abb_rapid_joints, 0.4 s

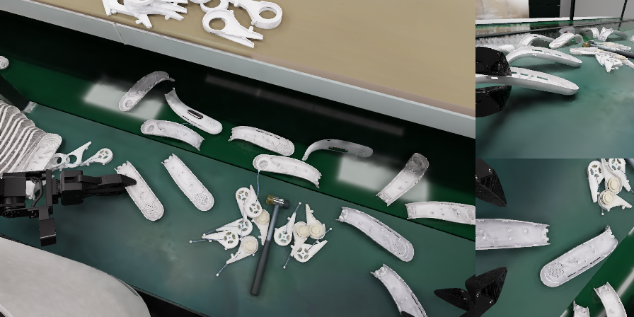R joints 51 -54 -44 -97 -6 19 68, 236 -585 81, 25 24 -94, 71 -71 0, 85. L joints 20 69 -35 -114 -53 -7 9, 282 147 39, 50 -72 -49, -36 34 -87, 10. Camera 146 -204 759, 38 13 -91, 33 -95 0
T_ROB_R: MoveAbsJ [50.6,-53.6,-44.2,-97.4,-6.1,18.8,67.8], vmax, fine, tool0;
T_ROB_R: g_MoveTo 84.9;
T_ROB_L: MoveAbsJ [20.1,68.9,-34.9,-113.9,-52.7,-6.6,8.7], vmax, fine, tool0;
T_ROB_L: g_MoveTo 10.5;

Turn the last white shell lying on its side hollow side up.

T_ROB_L: MoveAbsJ [20.2,68.5,-35.0,-113.9,-52.8,-6.2,8.7], vmax, fine, tool0;
T_ROB_L: g_MoveTo 39.7;
